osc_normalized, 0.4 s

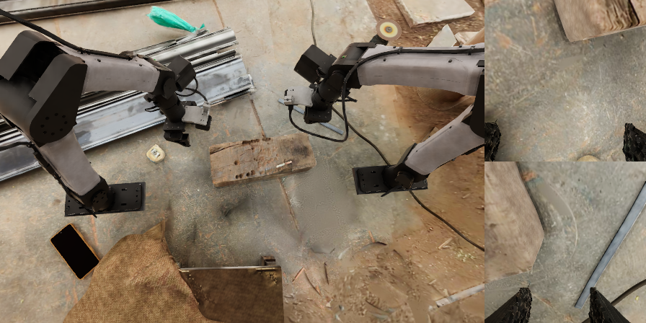R 207 -191 158, 0 3 -100, 97 -23 0, 41. L 192 181 108, -27 -22 -94, -95 21 23, 84. Camera -88 65 828, 24 -6 -97, -8 -100 4

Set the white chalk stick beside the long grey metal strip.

[-0.270, 0.194, 0.000, -0.003, 0.006, 0.282, 0.10, 0.000, 0.000, 0.000, 0.000, 0.000, 0.000, -0.82]
